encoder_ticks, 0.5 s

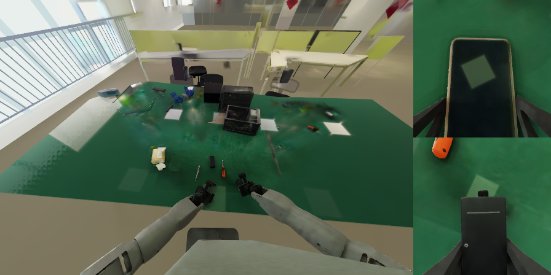R joints -1 -44 47 97 -57 -38 -25, 411 -195 73, 38 14 -92, 35 -94 0, 43. L joints 0 30 -52 -86 33 28 -14, 395 58 19, 48 -30 -83, -53 -85 0, 82. Torso joints -65. Base. Camera 159 60 959, 63 0 -78, 1 -100 0
2033,1550,2584,3147,1404,1613,1767,43,2052,2392,1459,1068,2427,2363,1890,82,-65,0,0,2048

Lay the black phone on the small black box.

1978,1618,2592,3101,1374,1578,1710,0,2041,2414,1476,984,2445,2415,1866,41,-65,0,0,2048
